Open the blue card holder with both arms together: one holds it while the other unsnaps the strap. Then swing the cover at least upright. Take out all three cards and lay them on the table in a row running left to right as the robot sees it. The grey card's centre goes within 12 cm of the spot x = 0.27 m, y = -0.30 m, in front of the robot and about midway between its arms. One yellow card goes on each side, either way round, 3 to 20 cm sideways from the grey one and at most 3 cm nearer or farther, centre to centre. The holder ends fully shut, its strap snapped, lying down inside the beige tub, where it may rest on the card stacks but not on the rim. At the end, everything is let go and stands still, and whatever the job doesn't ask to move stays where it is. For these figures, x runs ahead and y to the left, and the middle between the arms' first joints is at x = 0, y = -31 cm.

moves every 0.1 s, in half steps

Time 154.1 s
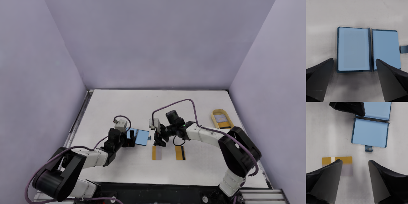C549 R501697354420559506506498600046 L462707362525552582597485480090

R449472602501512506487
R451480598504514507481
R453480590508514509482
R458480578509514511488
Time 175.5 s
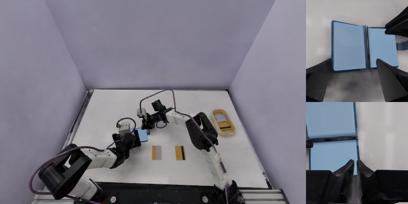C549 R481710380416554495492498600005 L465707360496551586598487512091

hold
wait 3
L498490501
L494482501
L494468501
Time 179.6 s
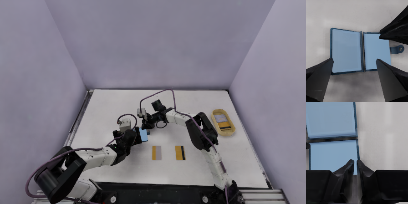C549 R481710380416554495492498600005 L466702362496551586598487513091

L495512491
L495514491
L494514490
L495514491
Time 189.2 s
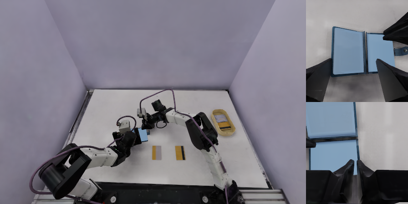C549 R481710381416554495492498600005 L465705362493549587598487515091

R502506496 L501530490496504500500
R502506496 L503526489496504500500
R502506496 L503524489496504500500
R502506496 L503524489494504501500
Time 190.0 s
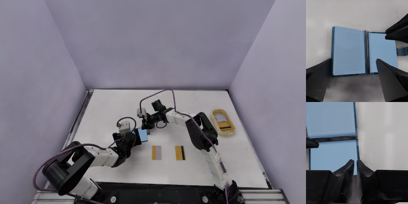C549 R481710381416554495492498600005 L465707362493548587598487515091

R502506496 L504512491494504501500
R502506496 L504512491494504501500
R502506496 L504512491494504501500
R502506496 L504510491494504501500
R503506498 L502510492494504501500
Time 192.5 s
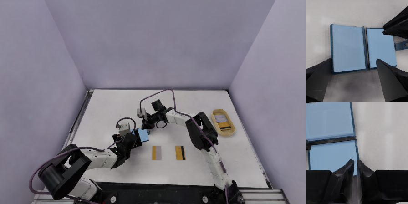C549 R481710381416554495492498600005 L466707359495551586597484515091

R502506496 L490478503500486504500
R503506498 L491484505500488504500
R503506498 L491488505500490504500
R502506499 L491490505502490503500
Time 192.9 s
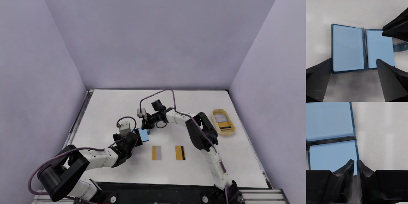C549 R481710381416554494492498600005 L466705359492551585597484518091

R503506498 L491492505502492503500
R502506499 L491492505502492503500
R502506496 L491492505502492503500
R502506496 L491492505502492503500
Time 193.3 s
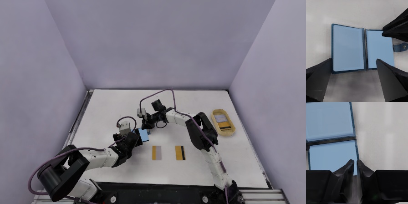C549 R481710381416554494492498600005 L466705359492551585597484519091

R503506498 L491494505502494503500
R502506496 L490496503502494503500
R502506496 L490496503
R502506496 L490496503
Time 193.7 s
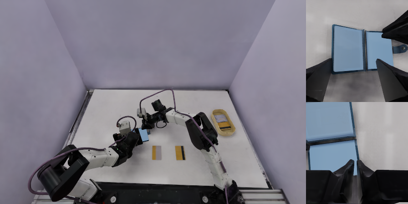C549 R481710381416554494492498600005 L466704360490551586597484520091

R502506496 L492500502
R502506496 L493502500
R502506496 L495504499
R503506498 L495504499
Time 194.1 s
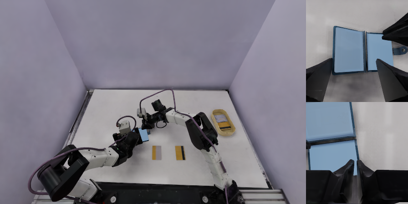C549 R481710381416554494492498600005 L466704360489550586596485521091

R502506496 L496504498
R502506496 L496504498
R502506496 L496504498
R502506496 L496504498
R502506496 L496504498
R502506496 L499504498
R502506496 L499504498
R502506496 L499504498
R502506496 L499504498
R502506496
R502506496
R502506496 L506504499
R502506496 L513502502
R502506496 L518502503
R502506496 L522496506
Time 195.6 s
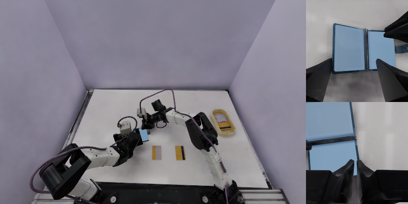C549 R481710381416554494492498600005 L466705359488551585597487521091

R502506496 L519490509
R502506496 L519486509
R503506498 L522484510503500494500
R502506496 L525482511503500494500
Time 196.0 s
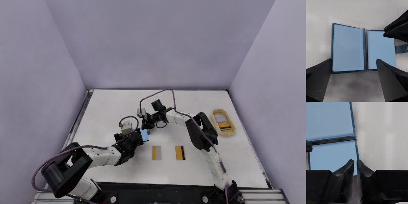C549 R481710381416554494492498600005 L467705360487552585597490522091

R502506496 L528480512504500491500
R502506496 L527480510504500491500
R502506496 L527482510506502490500
R502506496 L527484510506502490500
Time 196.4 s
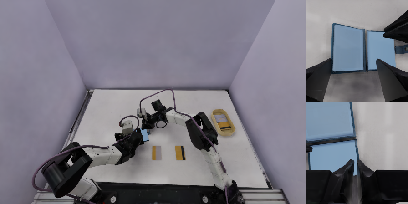C549 R481710381416554494492498600005 L467705360485552584597491523091

R502506496 L525484511505502488500
R502506496 L527484510505502488500
R502506496 L526484508505502488500
R502506496 L524486509506502490500
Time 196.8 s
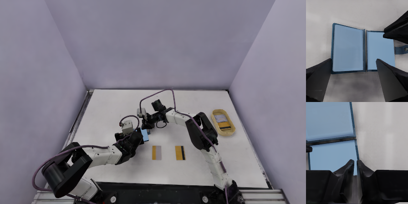C549 R481710381416554494492498600005 L467704360485551584597491523091

R502506496 L524488509505504488500
R502506496 L523488507505504488500
R502506496 L521490508503504489500
R502506496 L521490508504504491500
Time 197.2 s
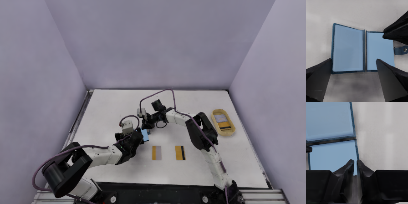C549 R481710381416554494492498600005 L467704360484551584597491524091

R502506496 L521490508504504491500
R502506496 L520490507504504491500
R503506498 L518490508504504491500
R503506498 L518490508504504491500
R502506496 L518490508504504491500
R502506496 L518490508504504491500
R502506496 L518490508504504491500
R502506496 L518490508504504491500
R502506496 L510496506504504491500
R502506496 L502500503504504491500
R502506496 L502500503504504491500
R502506496 L502506503504504491500
R502506496 L501510502504504491500
R502506496 L498516501502504492500
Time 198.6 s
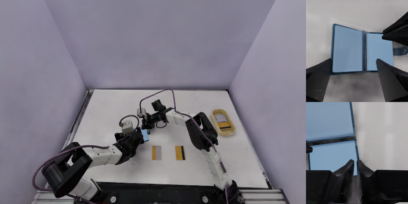C549 R481710381416554494492498600005 L467704360485551585596489524091

R502506496 L497522499503504494500
R502506496 L495526499501504495500
R502506496 L492528495500506496500
R502506496 L494524497500506496500
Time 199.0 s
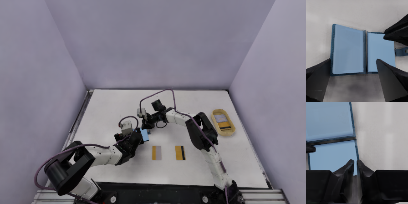C549 R481710381416554495492498600005 L467706361485550585596487524092

R502506496 L494524494500506496500
R502506496 L495520496501506497500
R502506496 L497516495499506498500
R502506496 L497514495499506498500
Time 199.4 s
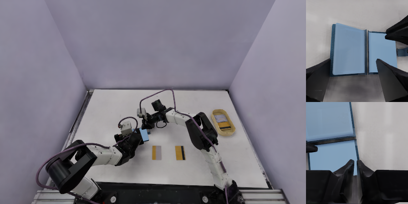C549 R481710381416554495492498600005 L466707361485550585596487524092

R502506496 L497512495499506498500
R502506496 L497512495499506498500
R502506496 L497512495499506498500
R502506496 L497510495
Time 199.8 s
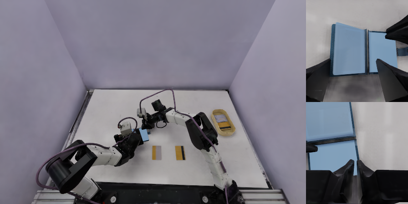C549 R481710381416554495492498600005 L466708361487550586596485524092

R502506496 L497508495
R502506496 L498506497
R502506496 L498504497
R502506496 L498504497
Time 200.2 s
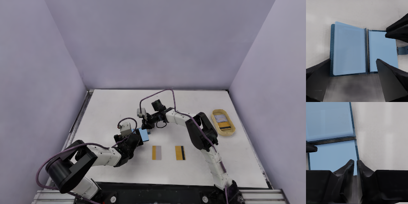C549 R481710381416554495492498600005 L466708361488550586596485522092

R502506496 L498502497
R502506496 L498502497
R502506496 L498502497
R502506496 L498502497
R502506496 L498502497
R502506496 L498502497
R502506496 L498502497
R502506496 L498502497
R502506496 L492502495
R502506496 L485502495
R502506496 L483502494
R502506496 L476498495
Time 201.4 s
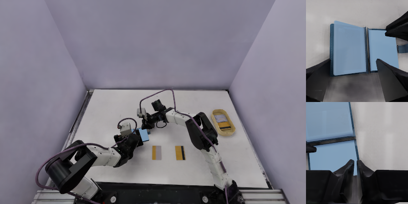C549 R481710381416554495492498600005 L467709360490551586597484521092

R502506496 L471498494
R502506496 L469498495500496504500
R502506496 L471500494500496507500
R502506496 L472502496501494509500
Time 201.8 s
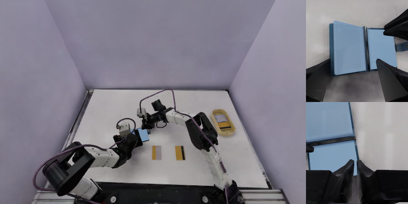C549 R481710381416554495492498600005 L467709360493551586596481518092

R502506496 L472502496499494510500
R502506496 L472502496499492510500
R502506496 L472502496499492510500
R502506496 L472502496499492510500
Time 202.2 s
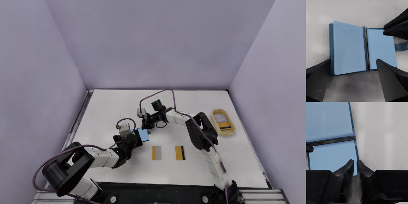C549 R481710381416554495492498600005 L467708360494551586596481518091

R502506496 L474504495499494510500
R502506496 L475506496499494510500
R502506496 L476508495497494511500
R502506496 L482506497498494508500
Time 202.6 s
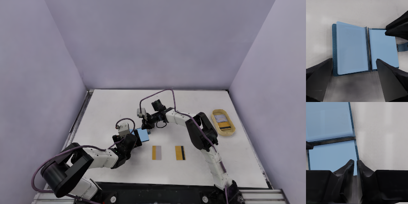C549 R481710381416554495492498600005 L465708359493551586597483519091

R502506496 L485504497500494507500
R502506496 L490504499500496504500
R502506496 L493502500
R502506496 L497502499
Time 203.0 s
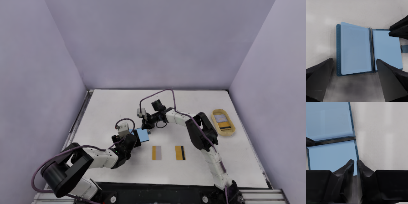C549 R481710381416554495492498600005 L464708359490550586597485520091

R502506496
R502506496
R502506496
R502506496 L499494498498498501500
R502506496 L496486500
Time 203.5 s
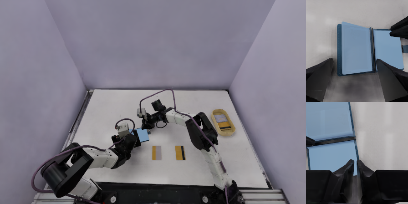C549 R481710381416554495492498600005 L463709359489551585597486521091

R502506496 L497474499
R502506496 L503460501
R502506496 L509454504504498495500
R502506496 L513456506504498495500
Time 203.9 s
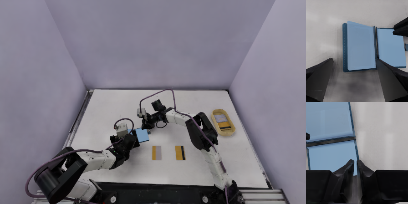C549 R481710381416554495492498600005 L461706357487552585597488522091

R502506496 L519464509504498495500
R502506496 L522472513503500494500
R502506496 L522476513505500492500
R502506496 L522476513507500491500
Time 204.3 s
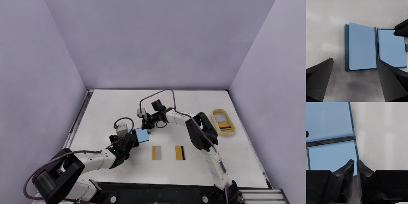C549 R481710381416554495492498600005 L461705357486552584597490523091

R502506496 L523476515507500491500
R502506496 L524474514507500491500
R502506496 L524474514506500490500
R502506496 L522478513507500491500
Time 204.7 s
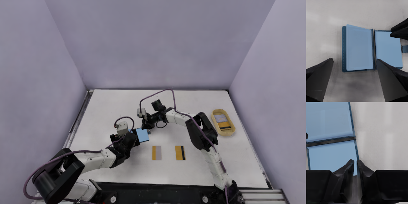C549 R481710381416554495492498600005 L462704358487551585597488523091

R502506496 L513486506503500494500
R502506496 L505494501
R502506496 L503496501
R502506496 L501496502
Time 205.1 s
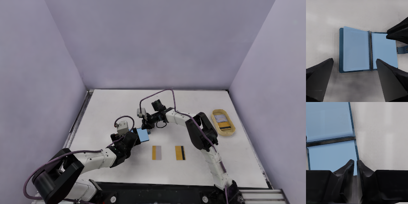C549 R481710381416554495492498600005 L463703359487551585596486523091

R502506496
R502506496
R502506496
R502506496
R502506496
R502506496 L511500503
R502506496 L518500503
R502506496 L519500505
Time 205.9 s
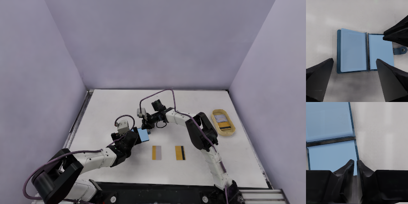C549 R481710381416554495492498600005 L465701359489550586596484522091

R502506496 L517508502
R502506496 L512514500
R502506496 L509516499498498504500
R502506496 L510512501
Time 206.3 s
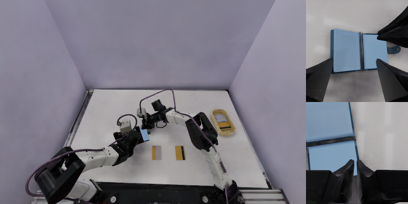C549 R481710381416554495492498600005 L468701360490550586596483521091

R502506496 L511510503
R502506496 L508510502
R502506496 L503510501
R502506496 L502510499
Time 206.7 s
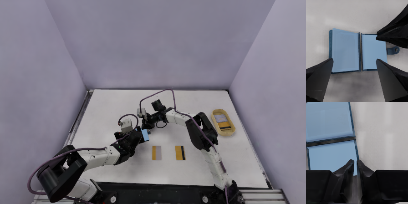C549 R481710381416554495492498600005 L469701360489550586596484522091

R502506496 L502510499
R502506496 L502510499
R502506496 L502510499
R502506496 L502510499
R502506496 L503506501
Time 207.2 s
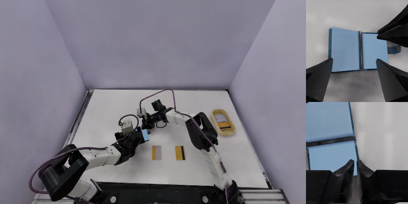C549 R481710381416554495492498600005 L469702360488551585596485522091

R502506496
R502506496
R502506496 L501496502
R502506496
R502506496
R502506496
R502506496
R502506496
R502506496
R502506496 L504498502
R502506496 L508498505
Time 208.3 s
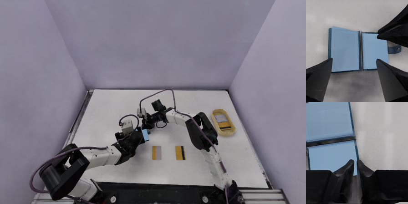C549 R481710381416554495492498600005 L469702360488550586596485522091

R502506496 L509498504
R502506496 L512500505
R502506496 L513502502
R502506496 L513502499
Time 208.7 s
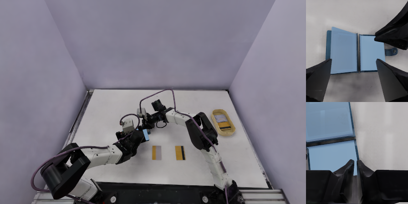C549 R481710381416554495492498600005 L471701361488549586596485523091

R502506496 L512500497
R502506496 L510500497
R502506496 L507502496495500503500
R502506496 L504506495493500504500
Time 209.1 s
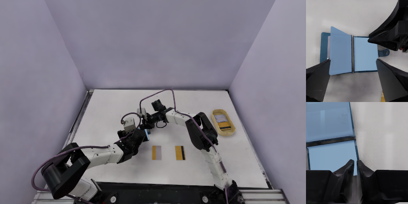C549 R481710381416554495492498600005 L474698362489548587596482522091

R502506496 L503508494492500507500
R502506496 L500510493491500508500
R502506496 L497512490491500508500
R502506496 L492514491492498507500
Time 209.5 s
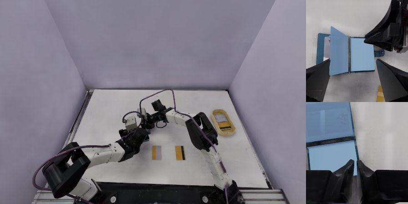C549 R481710381416554495492498600005 L476697363490548587596481521091

R502506496 L489518490493498509500
R502506496 L488518491493500509500
R502506496 L488518491493500509500
R502506496 L488516491492500507500
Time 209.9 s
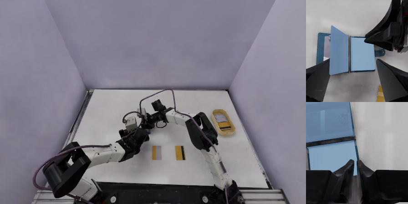C549 R481710381416554495492498600005 L476697363489548587596482522091

R502506496 L488514491492500507500
R502506496 L490512492494500506500
R502506496 L492508495
R502506496 L496506498
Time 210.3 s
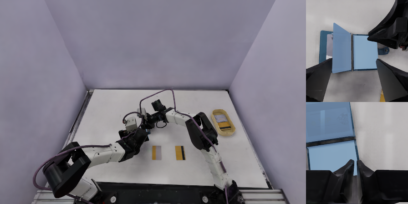C549 R481710381416554495492498600005 L475699362488550586596485522091

R502506496
R502506496
R502506496
R502506496
R496498505503500501500
R492492514509500504500
R486486520513500506500
R483480526518500510500
R481472530519500512500
R479466531522500513500
R491454519512490505500 L500500500500498500493
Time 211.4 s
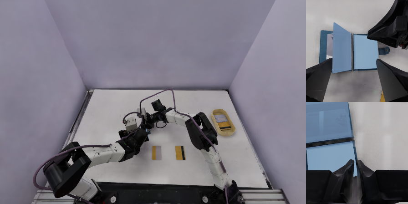C549 R480710382416553495492496600005 L474699362488550585596485522090

R502442508502480496500 L497500499501496497493
R511432496494472490500 L496498500501494497488
R523420484485466486500 L494498501501492497493
R545412485487472494500 L502494503501494495485
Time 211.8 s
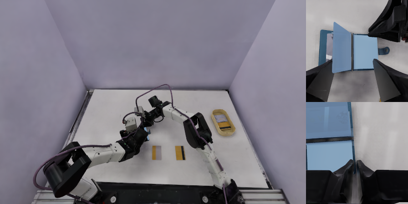C549 R480709383423561485481499598005 L475699362488551585596484523077

R558408489489480502500 L512490505501496495489
R576422490491488508500 L521486508503496494482
R576424506496494514500 L530484512503496494489
R543414514502494520500 L540478516506496490487
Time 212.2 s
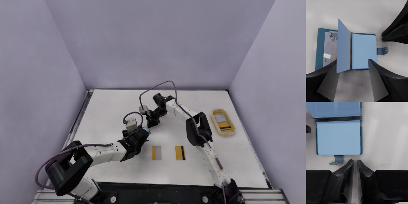C549 R492709382428566477477509597005 L476699362488551585595482524057

R514412508506494522500 L545476518506496487493
R491408501507494524500 L542482517508496486491
R479408503509494527500 L541486515507496484495
R477406504509496527500 L540490516507496484495
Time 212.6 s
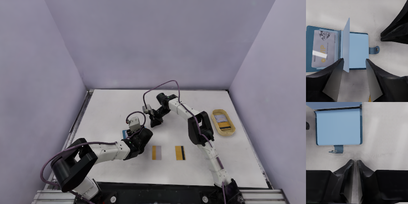C549 R496709383429566477477510597005 L481700363489552585595479525048

R477406504509496527500 L544488520509496481500
R478410506510496524500 L548490523510498482500
R482416506509498520500 L551494523510498485500
R487430505509498516500 L548498523509498488500
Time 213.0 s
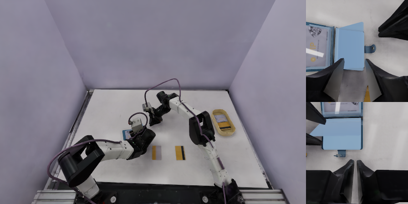C549 R494702382425561476475507597005 L486704364491552585594476525046

R492454507506500510500 L544500523510498489500
R497480506503500505500 L534502519510498489500
R500504504 L527504519511496491500
R501516502 L522502517511496491500
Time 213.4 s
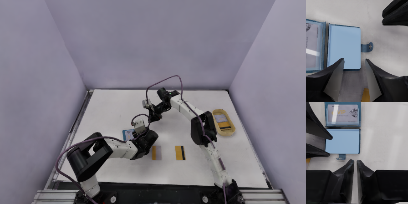C549 R492696383422558477474503597005 L489708365492552585594475525046

R501518502 L518502515511496491500
R501518502 L516500511507498491500
R501516502 L511500507503500494500
R503518501 L508498502
